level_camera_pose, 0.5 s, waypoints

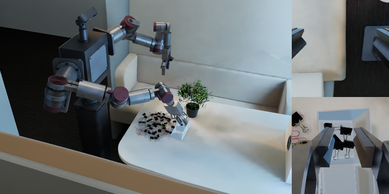R 226 1220 1510, 42 87 24, 84 -28 -47, 26. L 142 1158 2011, -2 100 0, -36 -1 -93, 82. Camera 1267, 0 56 83, 100 0 0
R557805628542587524584472453026 L535789753498600500464499407082

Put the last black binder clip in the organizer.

R555796628542587524584472453026 L535790752499600500464499407082
